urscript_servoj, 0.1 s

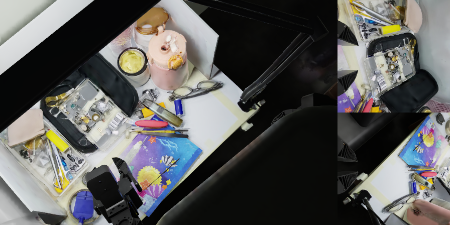R joints 65 -23 -15 -122 11 8 38, 105 -280 124, 39 41 -82, 73 -68 0, 16. L joints -5 39 -67 -104 50 9 49, 309 69 85, 69 -17 -71, -23 -97 1, 41. Camera 144 26 1007, 17 -16 -97, -68 -74 0
servoj([1.1358, -0.3949, -0.2536, -2.1320, 0.1947, 0.1423, 0.6665]) # right
rq_move(211) # right
servoj([-0.0897, 0.6757, -1.1689, -1.8236, 0.8771, 0.1522, 0.8486]) # left
rq_move(143) # left

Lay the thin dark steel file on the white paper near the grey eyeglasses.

servoj([1.0636, -0.4332, -0.1383, -2.1723, 0.2946, 0.2477, 0.6771]) # right
rq_move(214) # right
servoj([-0.0735, 0.7295, -1.1888, -1.8489, 0.8413, 0.1208, 0.8014]) # left
rq_move(142) # left
